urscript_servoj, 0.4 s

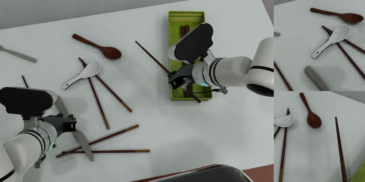R joints 29 89 -125 -101 38 63 26, 404 -139 97, 44 24 -86, 48 -88 0, 6. L joints -31 -80 144 113 -24 -60 -61, 356 160 95, 48 -18 -86, -35 -94 0, 21. Camera 110 33 781, 37 -9 -92, -24 -97 0
servoj([0.5047, 1.5610, -2.1885, -1.7611, 0.6559, 1.0955, 0.4600]) # right
rq_move(232) # right
servoj([-0.5341, -1.4044, 2.5099, 1.9776, -0.4147, -1.0533, -1.0561]) # left
rq_move(167) # left

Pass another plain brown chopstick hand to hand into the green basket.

servoj([0.4982, 1.6861, -2.1532, -1.7419, 0.4409, 1.2523, 0.7316]) # right
rq_move(255) # right
servoj([-0.5004, -1.5696, 2.4676, 1.9290, -0.2781, -1.2862, -1.2739]) # left
rq_move(170) # left
